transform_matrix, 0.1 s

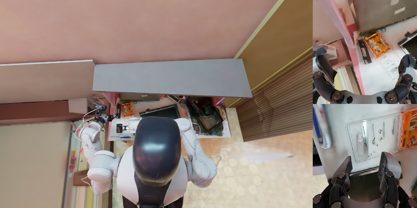R 290 197 69, 16 24 -96, 97 12 20, 51. L 362 343 240, 81 -22 -55, -27 -96 -2, 120. Camera 50 -12 1342, 33 2 -95, 5 -100 0
right matrix: -0.161 0.973 0.165 0.290 0.964 0.120 0.236 0.197 0.210 0.197 -0.958 0.069; gripper: 0.051
left matrix: 0.525 -0.275 0.806 0.362 -0.166 -0.961 -0.219 0.343 0.835 -0.019 -0.550 0.240; gripper: 0.120

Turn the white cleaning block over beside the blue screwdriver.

right matrix: -0.080 0.977 0.196 0.314 0.961 0.023 0.277 0.136 0.266 0.210 -0.941 0.079; gripper: 0.058
